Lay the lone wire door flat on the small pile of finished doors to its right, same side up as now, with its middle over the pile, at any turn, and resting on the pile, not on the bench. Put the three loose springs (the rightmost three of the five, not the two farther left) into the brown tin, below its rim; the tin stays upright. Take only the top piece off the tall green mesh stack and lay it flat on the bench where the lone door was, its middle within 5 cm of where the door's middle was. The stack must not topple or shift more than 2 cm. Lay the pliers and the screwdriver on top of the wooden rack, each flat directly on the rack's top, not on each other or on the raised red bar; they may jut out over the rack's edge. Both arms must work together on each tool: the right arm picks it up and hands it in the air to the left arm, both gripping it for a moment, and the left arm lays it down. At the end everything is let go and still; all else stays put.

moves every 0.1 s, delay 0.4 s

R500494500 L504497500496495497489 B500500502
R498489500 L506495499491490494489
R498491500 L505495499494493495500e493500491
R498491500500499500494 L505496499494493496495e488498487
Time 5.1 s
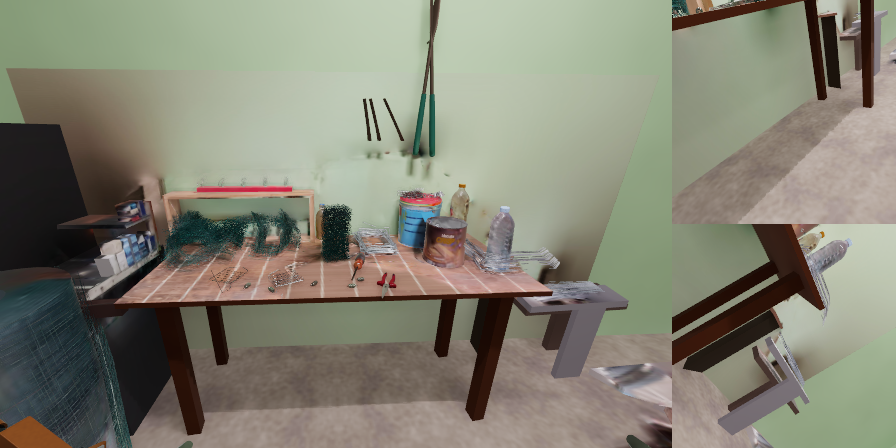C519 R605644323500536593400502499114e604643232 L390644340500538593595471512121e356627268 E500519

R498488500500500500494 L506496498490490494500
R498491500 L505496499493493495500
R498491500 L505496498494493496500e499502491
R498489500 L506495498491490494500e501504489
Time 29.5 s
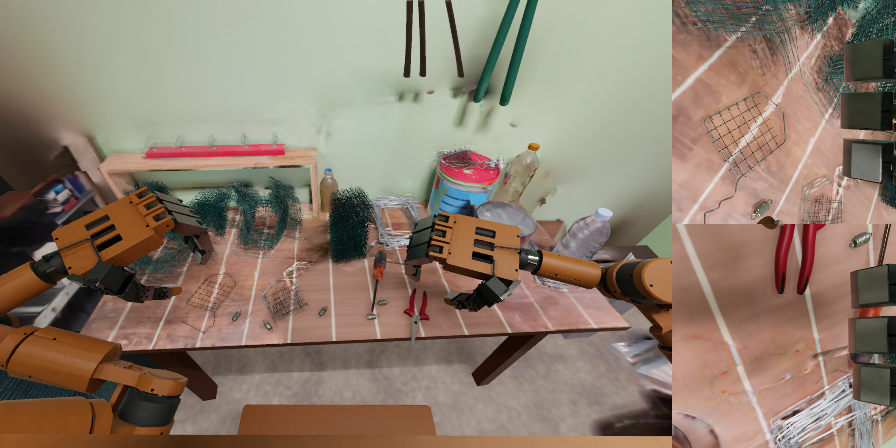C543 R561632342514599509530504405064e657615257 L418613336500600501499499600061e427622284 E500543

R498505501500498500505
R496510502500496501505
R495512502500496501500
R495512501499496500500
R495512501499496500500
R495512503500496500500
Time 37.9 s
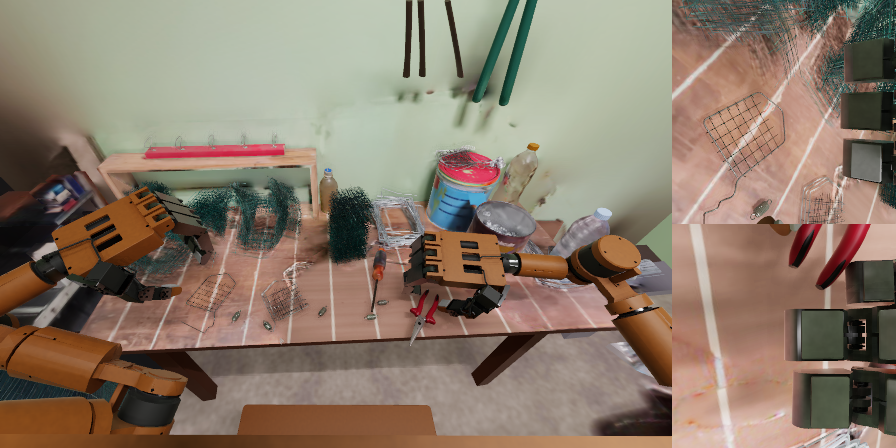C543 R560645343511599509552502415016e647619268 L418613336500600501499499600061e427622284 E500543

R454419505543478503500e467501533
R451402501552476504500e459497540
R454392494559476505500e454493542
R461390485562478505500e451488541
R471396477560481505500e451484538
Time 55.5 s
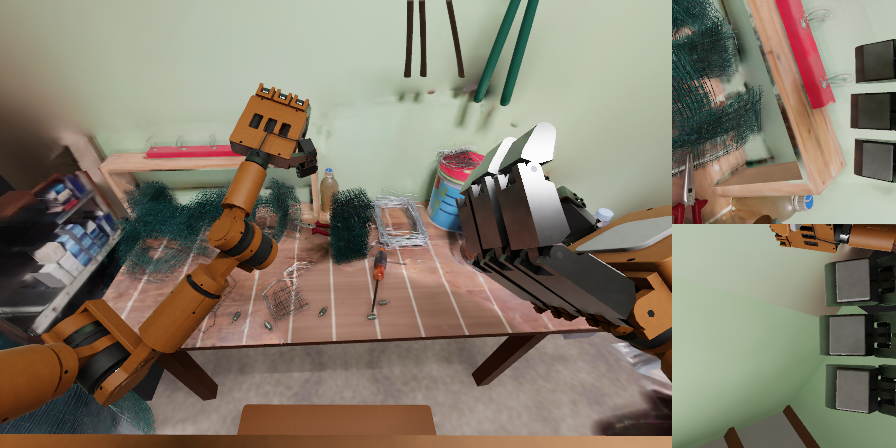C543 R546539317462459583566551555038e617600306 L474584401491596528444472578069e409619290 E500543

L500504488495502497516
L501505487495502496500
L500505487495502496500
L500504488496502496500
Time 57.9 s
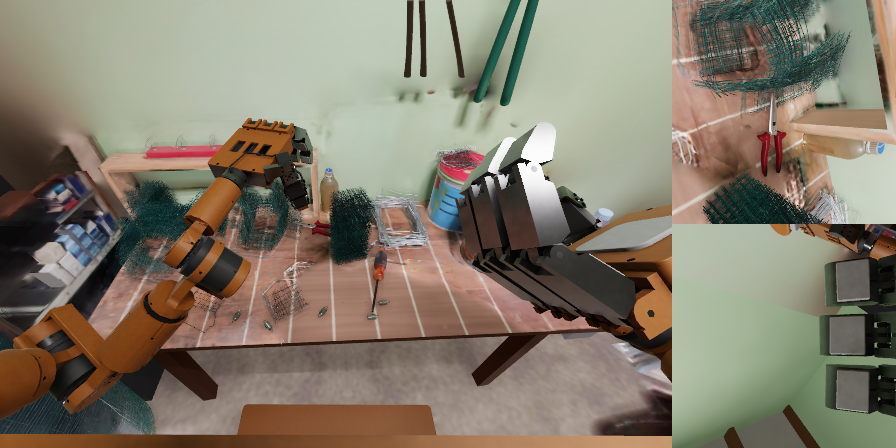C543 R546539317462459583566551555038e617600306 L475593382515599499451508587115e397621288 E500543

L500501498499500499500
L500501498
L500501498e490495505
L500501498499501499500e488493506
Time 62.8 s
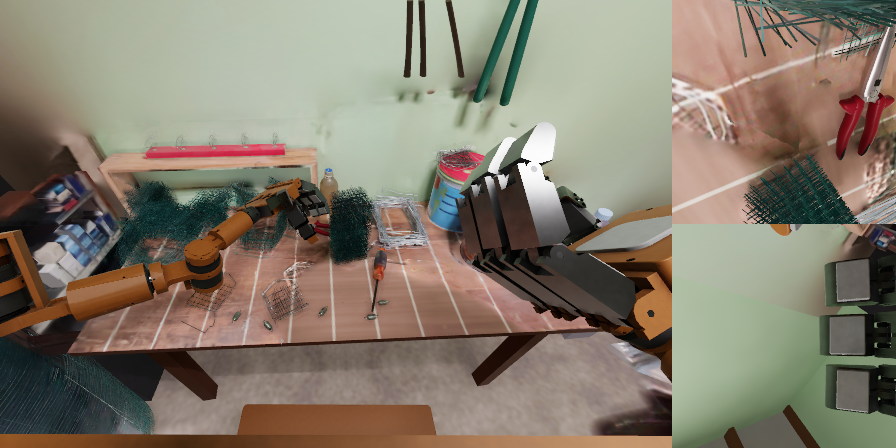C543 R546539317462459583566551555038e617600306 L481633388542580457475556579115e369594303 E500543

L501501500
L500502499
L500503499
L501503499
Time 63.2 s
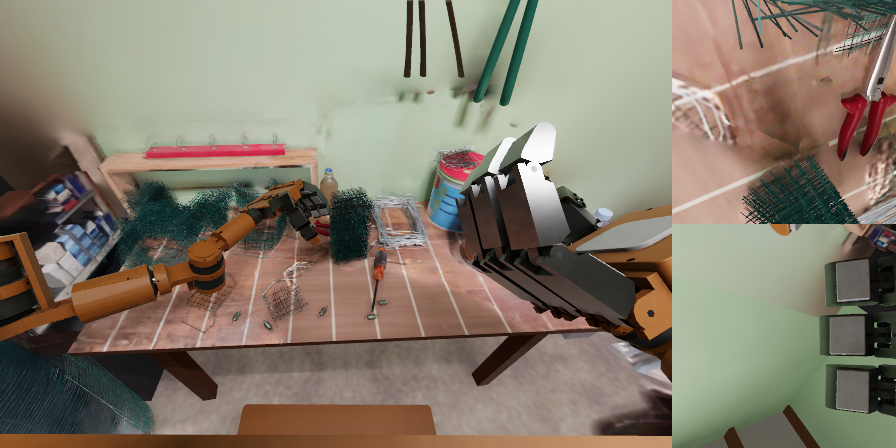C543 R546539317462459583566551555038e617600306 L481634388542580457475556579115e371595303 E500543

L501502499
L501502499
L501503499
L501503499
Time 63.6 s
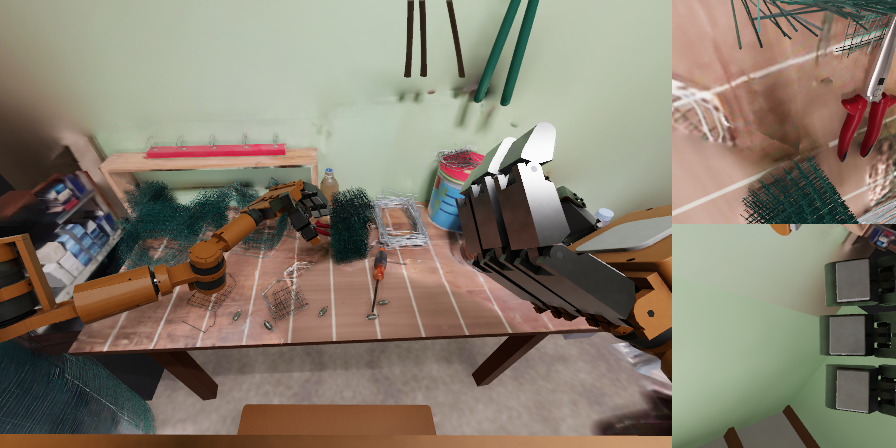C543 R546539317462459583566551555038e617600306 L482635389542580458475555580115e371596303 E500543

L501503499
L501503499
L501503499
L500503499
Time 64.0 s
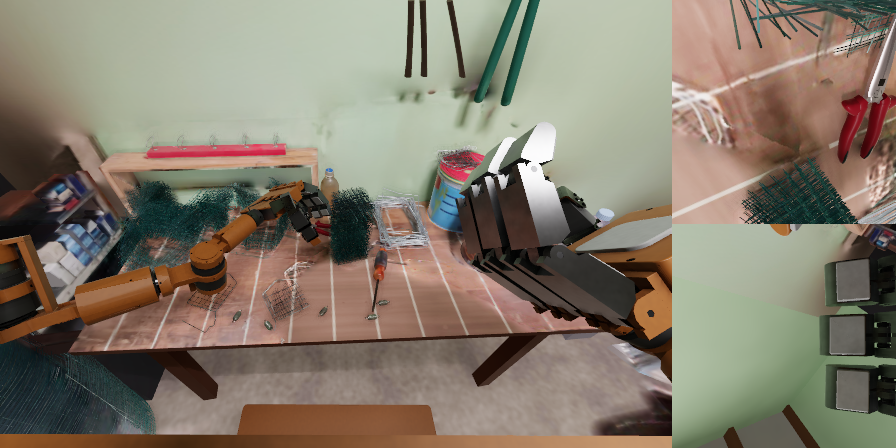C543 R546539317462459583566551555038e617600306 L482635389542580458475555580115e371596302 E500543

L500502499
L501502499
hold
hold
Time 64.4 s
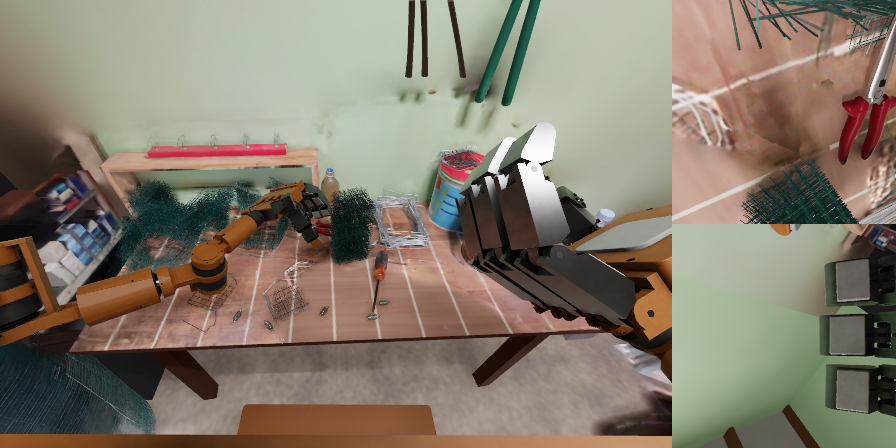C543 R546539317462459583566551555038e617600306 L482636389542581458475554580115e372597302 E500543

hold
B501501495
B501501495
L500501497 B501501494
L501501496498499499500 B501501494
L502501496 B501501493
L502501495499498499500 B501501493
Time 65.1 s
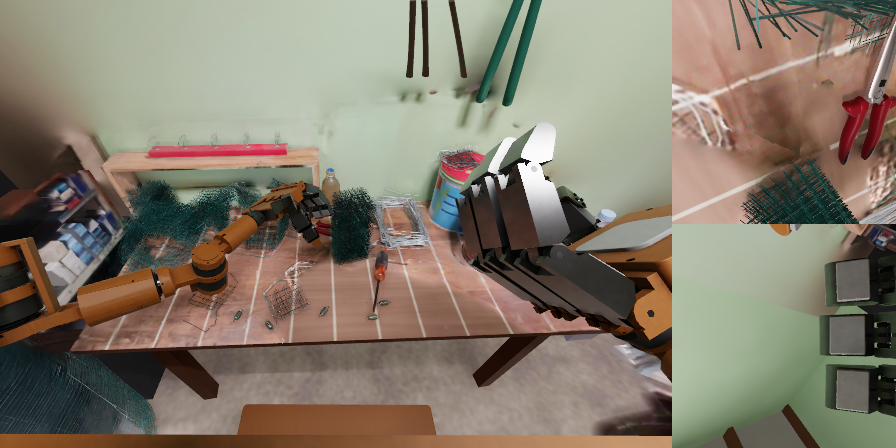C543 R546539317462459583566551555038e617600306 L483636389542581458476554580115e372597302 E500543

L503502493499497499500 B501501491
L504502492499497499500 B501501490
L504502491499497499500 B501501488
L500500500500500500500 B500500500
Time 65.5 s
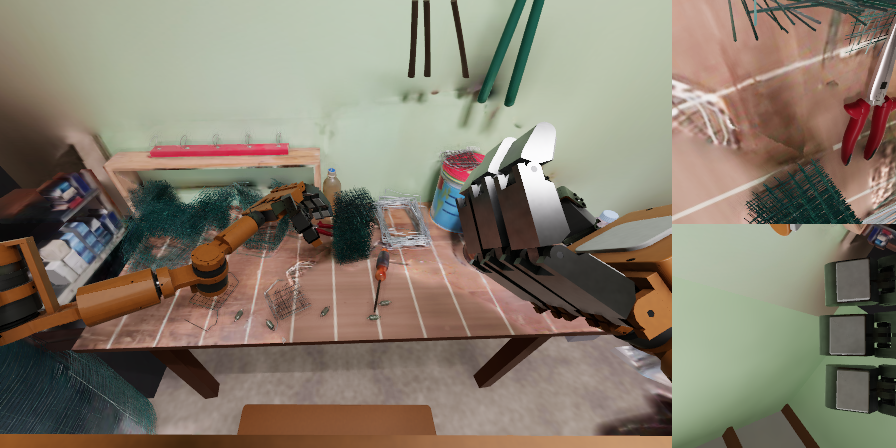C543 R546539317462459583566551555038e617600306 L483636388542580458475555580115e372597302 E500543

L500500500500500500500
L497508501
L498503503 B500500505
hold
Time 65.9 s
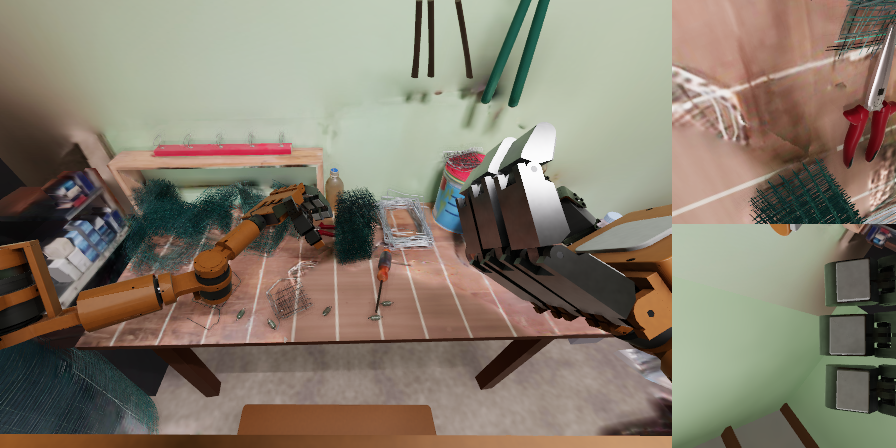C543 R547542309462459583566551555038e618602298 L485638378544581460472554579115e374601294 E500543

hold
hold
hold
hold
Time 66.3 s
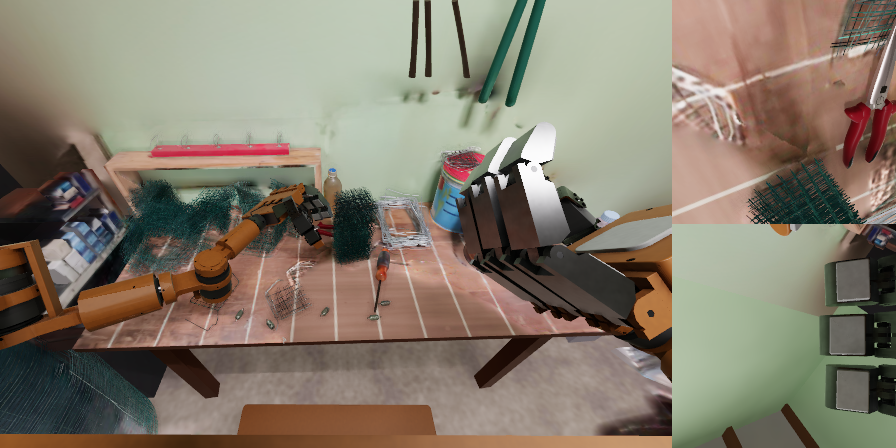C543 R546539317462459583566551555038e617600306 L483636386544580460472555579115e372598302 E500543

L500499502
L501498504
L500496503
L499494501
L498491500
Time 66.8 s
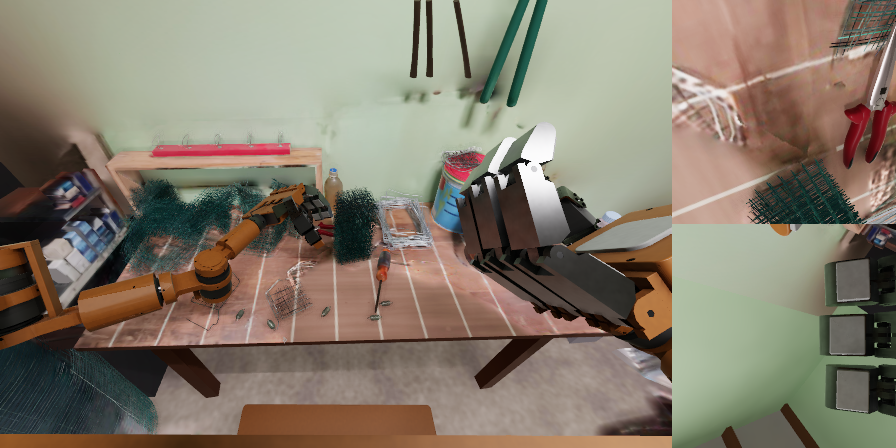C543 R546539317462459583566551555038e617600306 L484636386544580460472555579115e372598302 E500543

L498489499
L498487498
L498486497
L499489497
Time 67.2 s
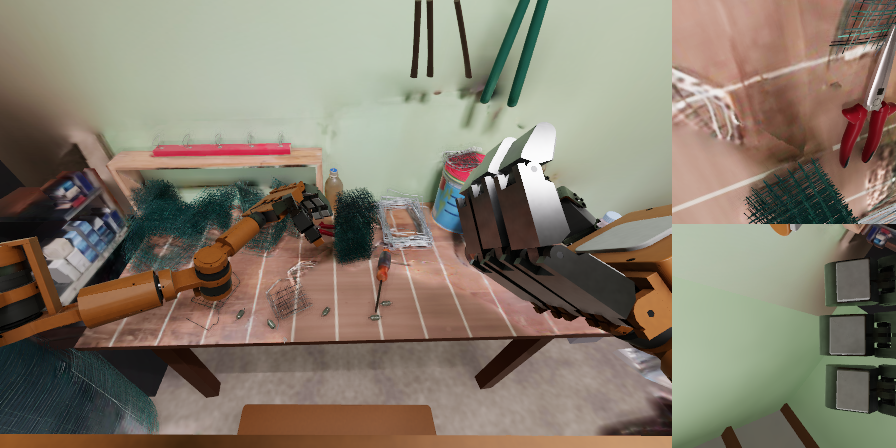C543 R547542309462459583566551555038e618602298 L485637379544580459473556578115e374599295 E500543

L500495498
hold
hold
hold
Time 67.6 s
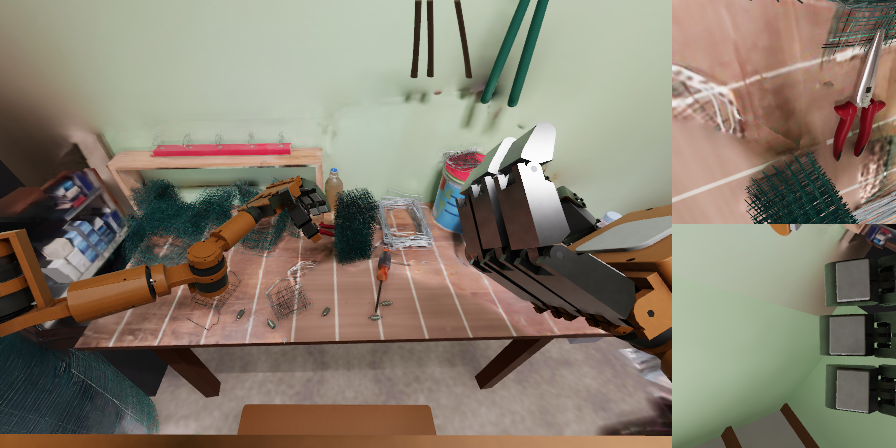C543 R547542309462459583566551555038e618602298 L483632379544580459472556578115e372596296 E500543

hold
L505501498501501502500
L510502496501501504500
L512502495501501504500
L510501495501501503500
L507503497501501503500
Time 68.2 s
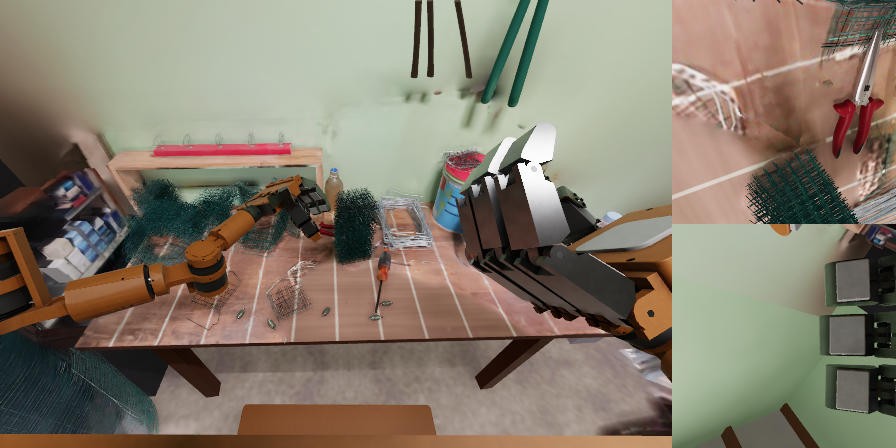C543 R547542309462459583566551555038e618602298 L483632378544580459472555578115e372595296 E500543

L506505498e508511497
L506506497501500502500e507513495
L505506497
L505505498500501501500
